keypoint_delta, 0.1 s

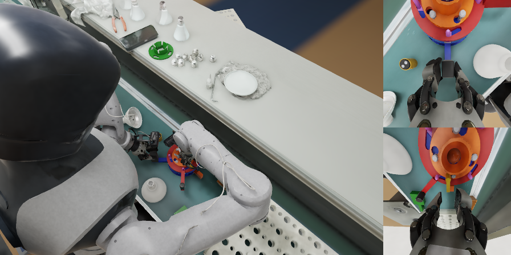R -4 936 389, 0 100 0, 72 0 69, 31. L -184 993 447, 61 79 -2, -2 0 -100, 26. Camera 1065, 0 85 52, 100 0 0

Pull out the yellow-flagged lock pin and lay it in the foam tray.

R501526499504500502497500496 L500500500501500526499500474
